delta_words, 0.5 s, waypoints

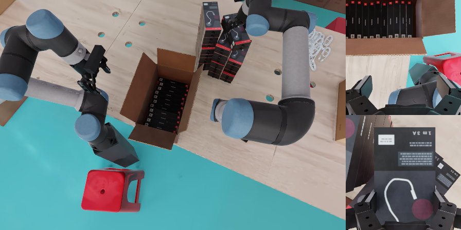R 301 771 727, -6 97 23, 97 0 24, 66. L -272 686 391, 25 97 -6, -27 1 -96, 85. Camera 1122, -1 94 35, 100 1 0

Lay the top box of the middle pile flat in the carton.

R up 19 tipaway 0 close 11 L right 0 open 1
